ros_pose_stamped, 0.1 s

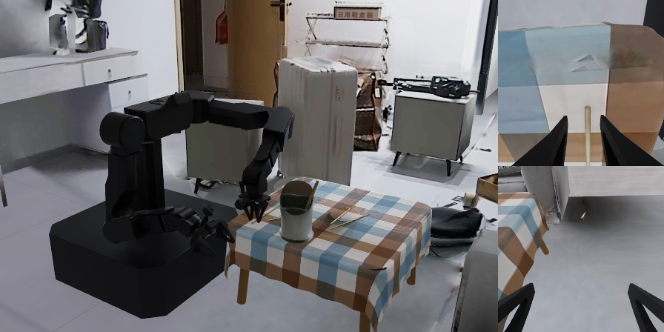R 554 -228 40, 93 0 -36, -1 -100 -3, 99. L 508 40 19, 2 0 -100, -100 5 -2, 33. Base. Camera 1413 -1402 845, -51 79 -34, 84 54 0
right_pose: {position: {x: 0.5544, y: -0.2276, z: 0.0403}, orientation: {x: -0.824, y: 0.013, z: -0.567, w: 0.008}}
right_gripper: {position: 0.0995}
left_pose: {position: {x: 0.5083, y: 0.0396, z: 0.0194}, orientation: {x: -0.689, y: 0.725, z: -0.008, w: 0.005}}
left_gripper: {position: 0.0331}
base: {forward: 0.0000, left: 0.0000, turn_left: 0.000}

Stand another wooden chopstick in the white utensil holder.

right_pose: {position: {x: 0.5546, y: -0.2276, z: 0.0404}, orientation: {x: -0.823, y: 0.013, z: -0.567, w: 0.008}}
left_pose: {position: {x: 0.5057, y: 0.0404, z: 0.0156}, orientation: {x: -0.689, y: 0.725, z: -0.004, w: 0.004}}
left_gripper: {position: 0.0344}
